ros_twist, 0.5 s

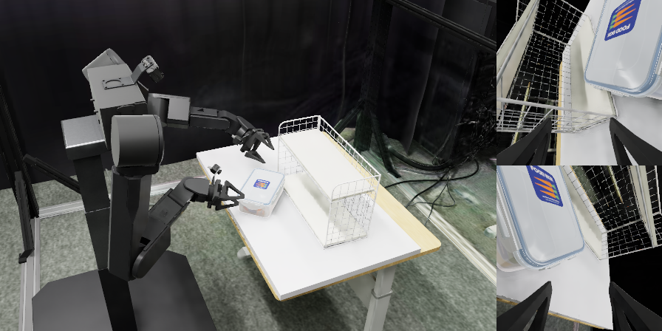R 321 -43 92, 90 -29 -32, 12 -54 83, 60. L 511 156 101, 36 -88 -31, -50 9 -86, 61. Camera -118 -1215 1084, 31 76 -57, 93 -37 0

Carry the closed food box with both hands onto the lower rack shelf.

right_twist: {linear: {x: 0.051, y: -0.002, z: -0.061}, angular: {x: -0.63, y: 0.21, z: 0.21}}
right_gripper: {position: 0.060}
left_twist: {linear: {x: 0.004, y: -0.055, z: -0.055}, angular: {x: 0.25, y: -0.62, z: -0.21}}
left_gripper: {position: 0.060}
